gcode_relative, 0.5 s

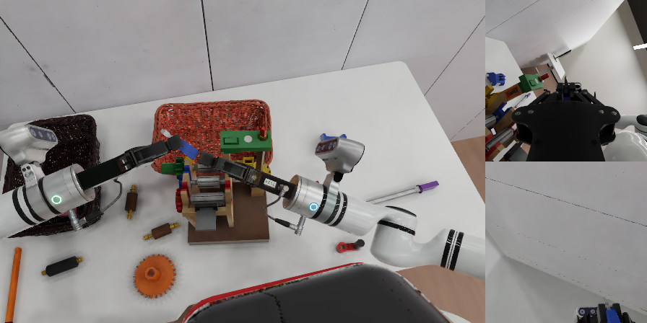R 345 41 345, 46 85 28, 45 5 -89, 26. L 373 86 365, 22 -97 5, -45 -5 89, 9. Camera 112 38 792, 44 -10 -89, -21 -98 0

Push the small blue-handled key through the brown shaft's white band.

T1 G91 G1 X6.5 Y11.8 Z4.2 A-0.1 B-0.4 C-0.1 S26.8
T2 G91 G1 X0.0 Y0.0 Z0.0 A0.0 B0.0 C0.0 S0.0
